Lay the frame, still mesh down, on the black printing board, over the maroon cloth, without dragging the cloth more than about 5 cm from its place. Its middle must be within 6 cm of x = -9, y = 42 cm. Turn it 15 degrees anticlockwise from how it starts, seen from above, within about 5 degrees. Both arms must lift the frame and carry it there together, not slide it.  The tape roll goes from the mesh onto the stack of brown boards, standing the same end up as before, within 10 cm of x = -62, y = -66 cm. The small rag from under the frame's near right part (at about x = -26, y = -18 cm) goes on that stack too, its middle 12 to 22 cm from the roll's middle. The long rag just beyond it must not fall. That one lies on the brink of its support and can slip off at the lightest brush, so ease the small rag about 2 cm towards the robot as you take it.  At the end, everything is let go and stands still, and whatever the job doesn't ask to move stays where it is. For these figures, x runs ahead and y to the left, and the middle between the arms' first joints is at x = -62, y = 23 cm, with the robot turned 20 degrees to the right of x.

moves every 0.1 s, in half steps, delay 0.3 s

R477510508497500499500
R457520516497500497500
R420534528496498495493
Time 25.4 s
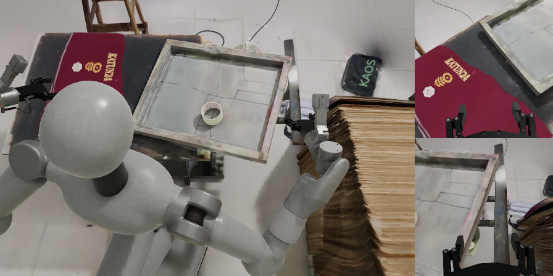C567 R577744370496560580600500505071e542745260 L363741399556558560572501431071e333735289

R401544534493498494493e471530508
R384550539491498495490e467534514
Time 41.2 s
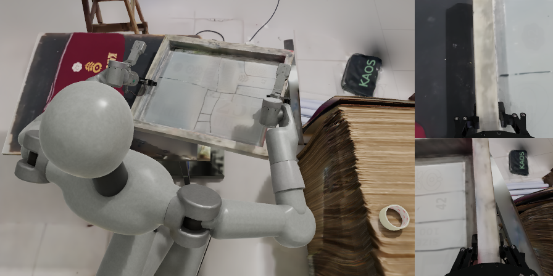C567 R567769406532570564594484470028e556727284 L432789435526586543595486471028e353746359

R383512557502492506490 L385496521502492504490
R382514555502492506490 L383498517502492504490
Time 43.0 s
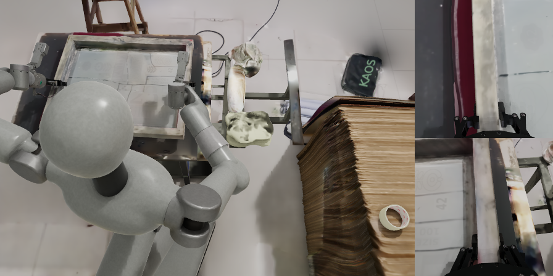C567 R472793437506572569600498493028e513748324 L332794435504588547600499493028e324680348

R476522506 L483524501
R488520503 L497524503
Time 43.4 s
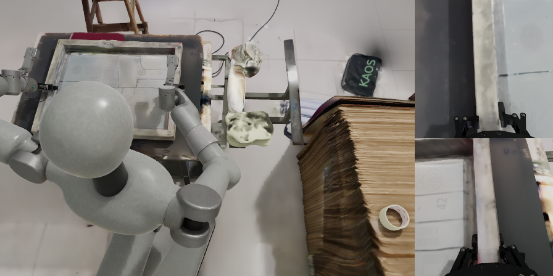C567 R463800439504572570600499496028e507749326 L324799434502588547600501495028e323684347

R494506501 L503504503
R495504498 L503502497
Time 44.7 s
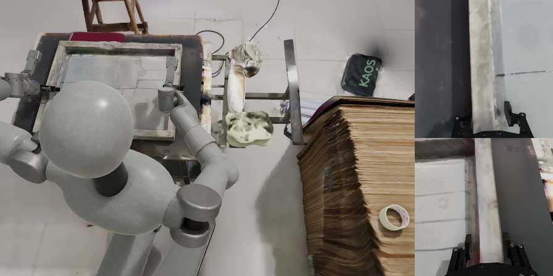C567 R462802440503571570600500495052e506749327 L325802434502588548600500495052e322688347

hold
R501478497 L497482499
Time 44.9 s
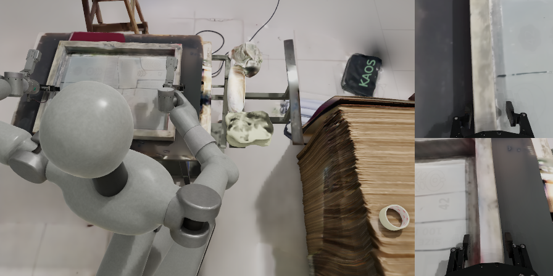C567 R462802440503571570600500495052e506749327 L325802435502588548600500495053e322688346

R501454497 L500460500
R509420492500498500500 L501430502
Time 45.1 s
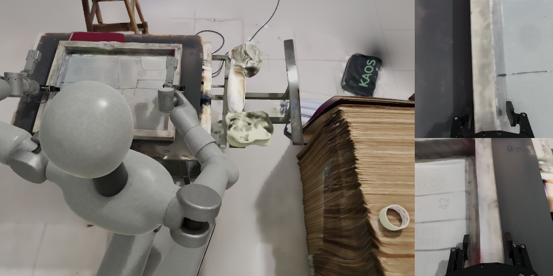C567 R462802440503571570600500495052e506749326 L324802434502588548600500495053e322687347

R522400486499496498500 L500412500
R553424471496480491500 L496404491
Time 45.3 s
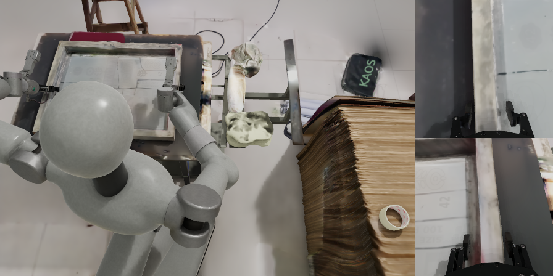C567 R462799439503572569600500496052e506749326 L324799434502588547600500496053e323683347

R575458457489462485500 L497406482
R604486449484460478500 L498426481e508448457
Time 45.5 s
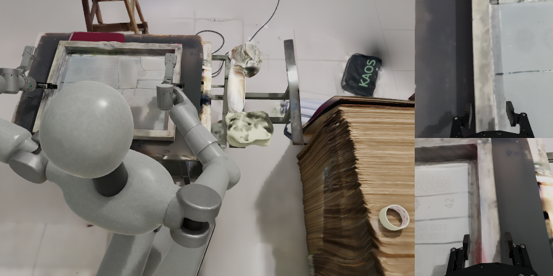C567 R463790436502573568600499497052e510748326 L325791433502588547600500496053e326675348

R610486446486460478500 L498442486e495472452
R609490445487458480500e623404473 L502468495
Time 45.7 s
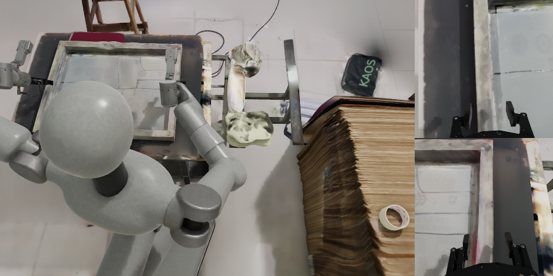C567 R468786431496576565599496512052e518745324 L324782431502588547600500495053e328667346

R615490444486458478500e616382472 L501484502
R621484448487460475500 Le485516480
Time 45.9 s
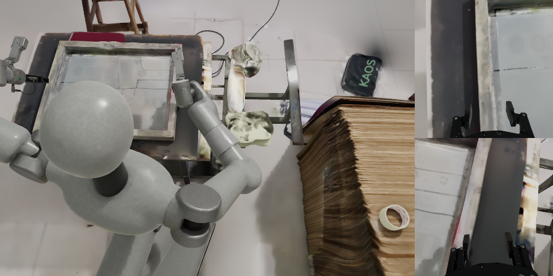C567 R477786425491580559596491528052e530739321 L324777429502588547600500495053e329663342

R615482449486460478500 Le482520477
R612484446486460478500 L504498505
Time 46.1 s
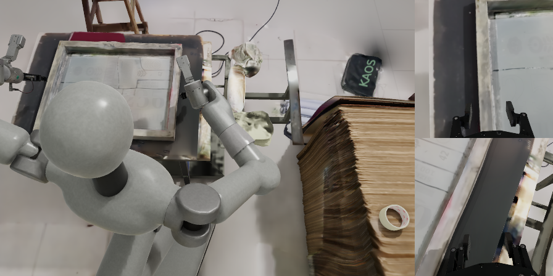C567 R486787418486584552589487544052e541730318 L324775429502588548600500495053e328663340

R612484447486460478500
R608484447487458480500
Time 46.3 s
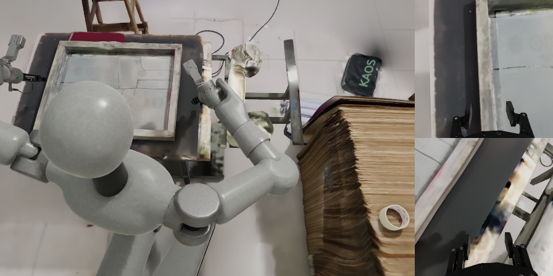C567 R494787414485587546582485555052e547721316 L324775429502588547600501495053e327663339

R608484447487458480500 Le482520479
R610486446487460480495 Le482524477
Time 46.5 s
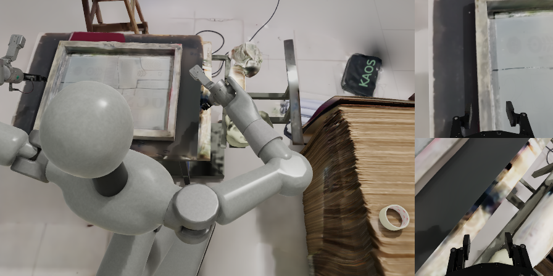C567 R506787405485592536568483571052e553709313 L324775429502588548600500495053e326664338

R605488446485460480495 L503498503
R603496447485460480500
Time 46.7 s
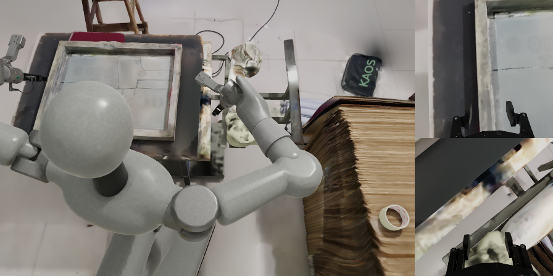C567 R516786399486595529554483582052e556701310 L324775429502588547600501495053e325666337

R600504449485460480500
R591518452486462482500 Le487520484
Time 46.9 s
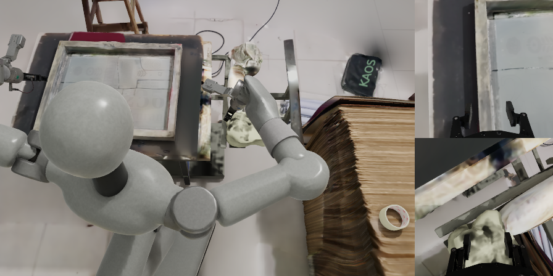C567 R526786393488597521540485591049e557696307 L324775429503588548600500495053e324667336

R582528458486462482500e502504495 Le486522482
R562530467487470486500e500508500 L506500504
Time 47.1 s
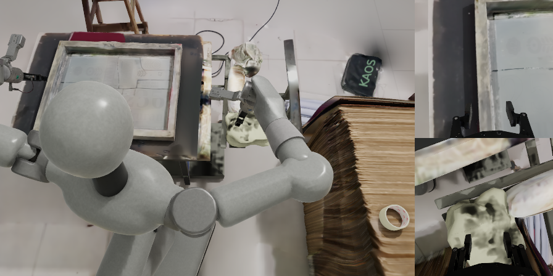C567 R536787387492599514524488596048e558693306 L324774429502588548600500495053e324667336

R544532475490480491500
R522518486496490495500
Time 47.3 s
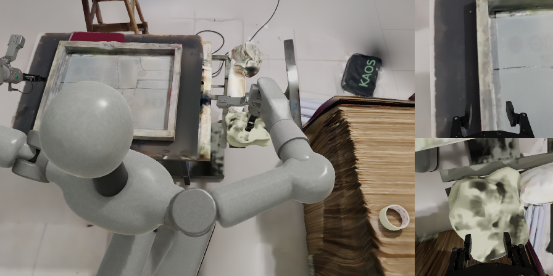C567 R544789383498600508509492599048e558693305 L324775429502588548600500495053e323668335

R505506496
hold
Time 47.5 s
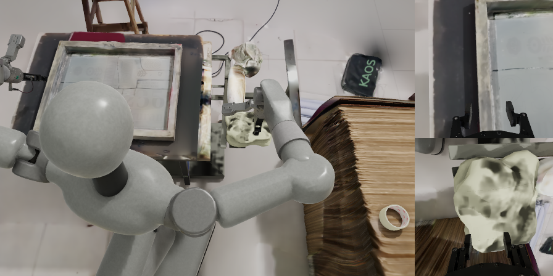C567 R549792381500600505502495600048e558693305 L324774429502588548600500495053e323669334

hold
hold
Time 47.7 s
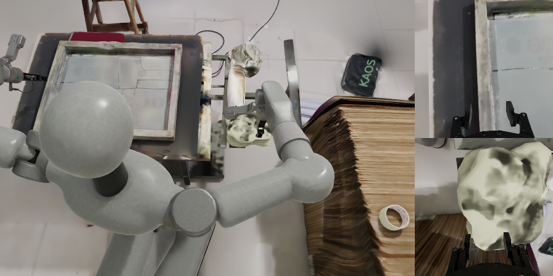C567 R550793380501600504501496600048e558693305 L324775429502588548600500495053e323669334

hold
R498518501
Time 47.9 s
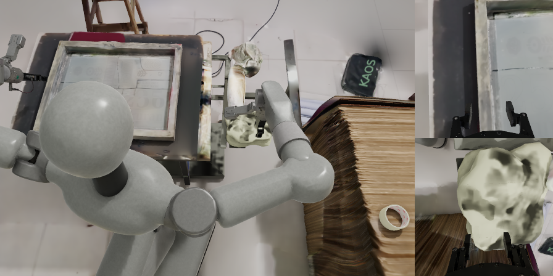C567 R550793380501600504501496600048e558693305 L324775429502588548600500495053e323669334

R499536503
R500538500
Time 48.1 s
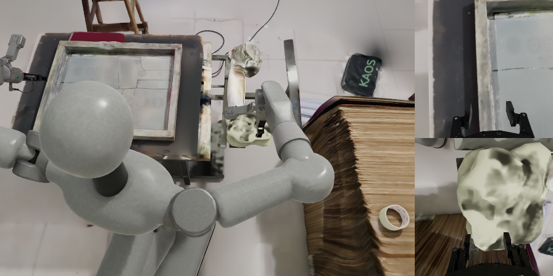C567 R550793380501600504500496600048e558694305 L324775429502588548600500495053e323670334

R500532500
R500526500
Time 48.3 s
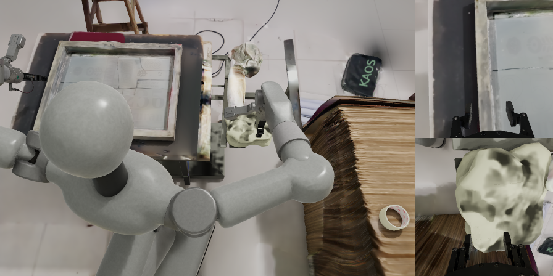C567 R550796381501600505501495600048e557695306 L324775429502588548600500495053e322670334

R499526498
R499516498
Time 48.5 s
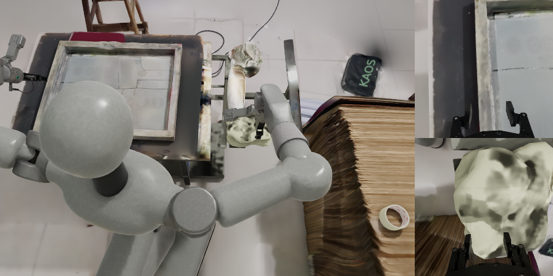C567 R550798381501600505500495600048e557696307 L324775429502588548600500495053e322670334

R499508498
R499504498
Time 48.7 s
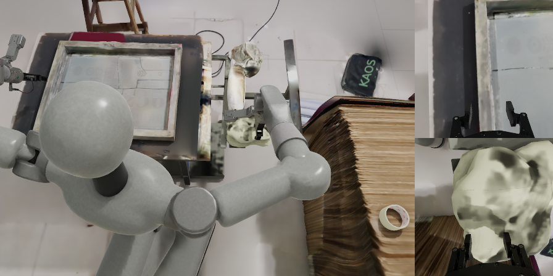C567 R550801381501600505501495600048e557697308 L324775429502588548600500495053e322670334

hold
hold
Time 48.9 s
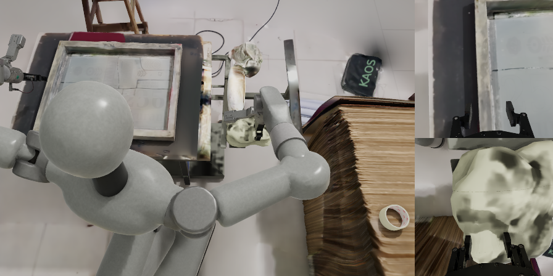C567 R550802381501600505501495600048e557697308 L324775429502588548600500495053e322670334

hold
R500502500498500501460
R500502500498500501460
R499502498500500500464
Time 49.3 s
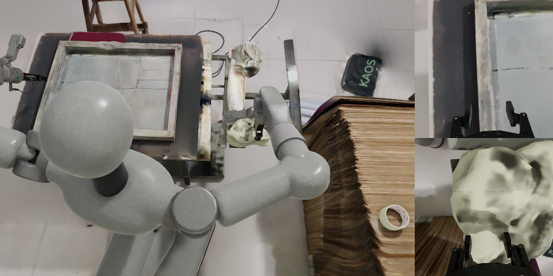C567 R550802381501600505500495600048e557697308 L324775429502588548600500495053e322670334

R497502497500500500478
R499500498500502500479
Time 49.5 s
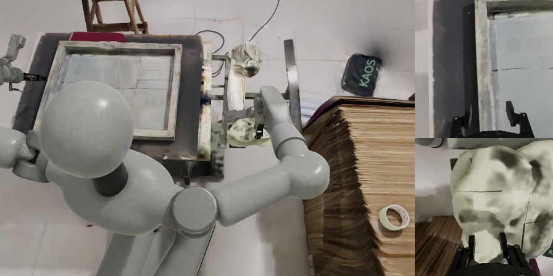C567 R550802381501600504500496600023e556697308 L324775429502588548600500495053e322670334

R502500499500502500479
hold
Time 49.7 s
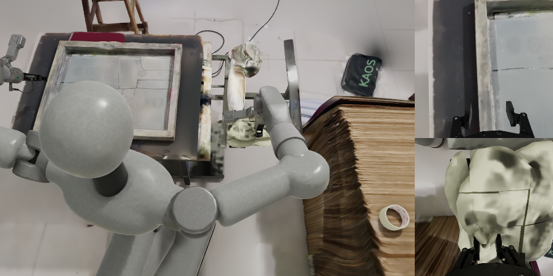C567 R550802381501600504500496600023e556697308 L324775429502588548600500495053e322670334

hold
hold
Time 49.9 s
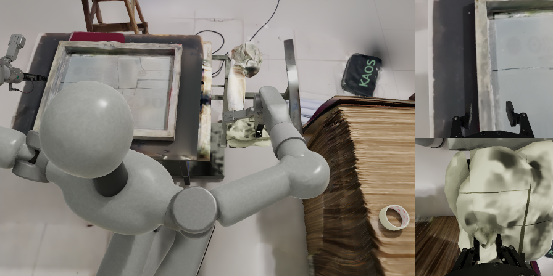C567 R550802381501600504500496600022e556697308 L324775429502588548600500495053e322670334

hold
hold
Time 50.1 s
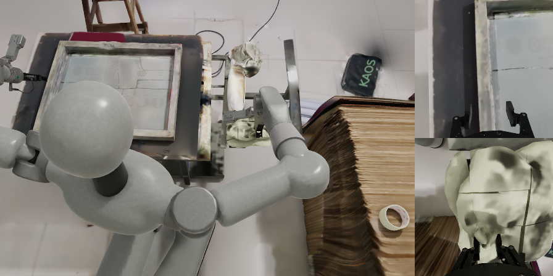C567 R550802381501600504500496600022e556698308 L324775429502588548600500495053e322670334

hold
hold
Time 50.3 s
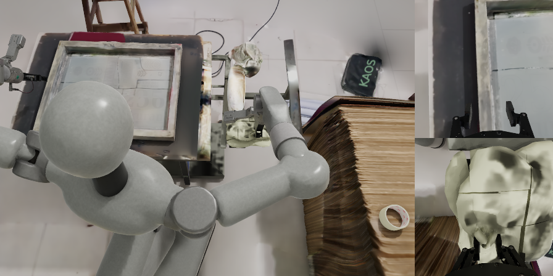C567 R550802381501600504501496600022e556698308 L324775429502588548600500495053e322670334

R500496489
R499492477
R499488472
R501484476
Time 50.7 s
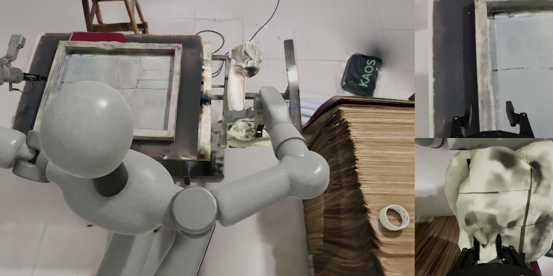C567 R550802380501600504501496600022e557697307 L324775429502588548600500495053e322670334

R502464484
R502448490
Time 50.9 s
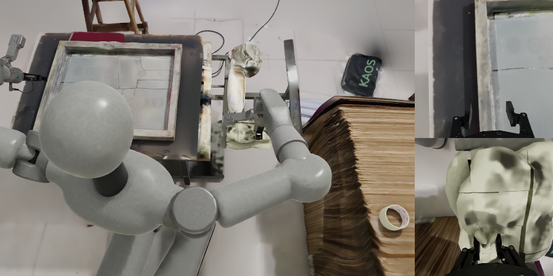C567 R549802377501600504501496600022e558697305 L324775429502588548600500495053e322670334

R502438499
R503438501
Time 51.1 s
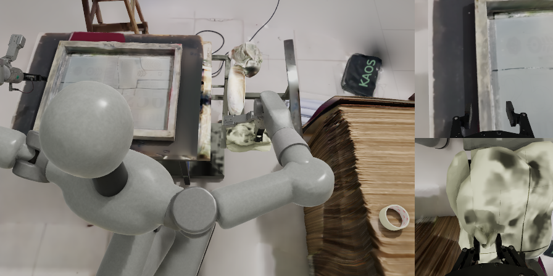C567 R549800374500600503501497600022e559695302 L324775429502588548600500495053e322670334

R502458506
R501480506
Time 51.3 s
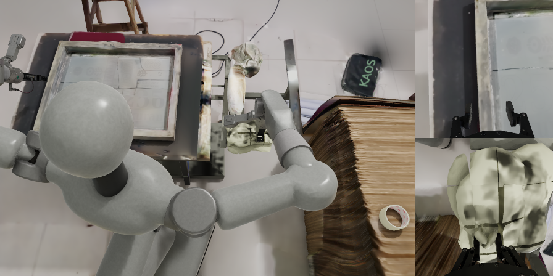C567 R549795373501600503501497600022e560693300 L324775429502588548600500495053e322670334

R498494505
R500494504
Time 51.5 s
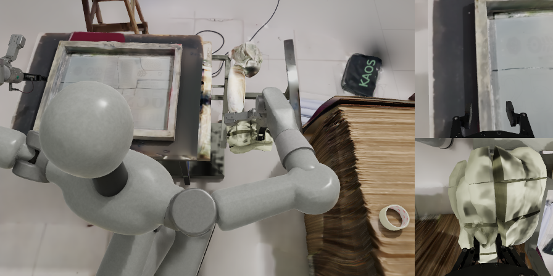C567 R550790373501600504501496600022e560692298 L324775429502588548600500495053e322670334

R500494504
R500494504
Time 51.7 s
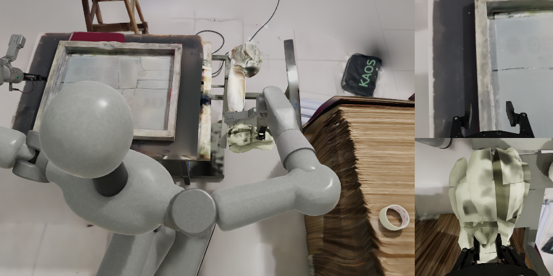C567 R550790373501600504501496600022e560692298 L324775429502588548600500495053e322670334

R500496504
hold
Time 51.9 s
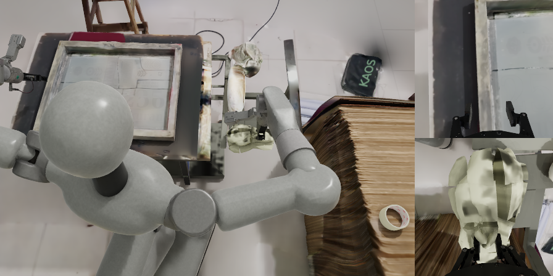C567 R550790373501600504501496600022e560692298 L324775429502588548600500495053e322670334

hold
hold
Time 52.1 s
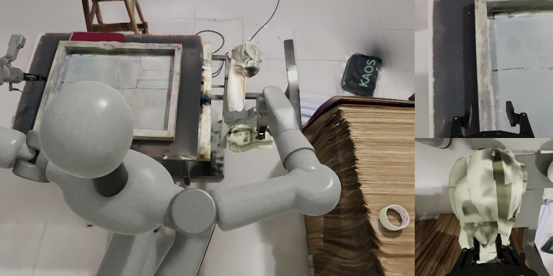C567 R550789373501600504501496600022e560692298 L324775429502588548600500495053e322670334

hold
hold
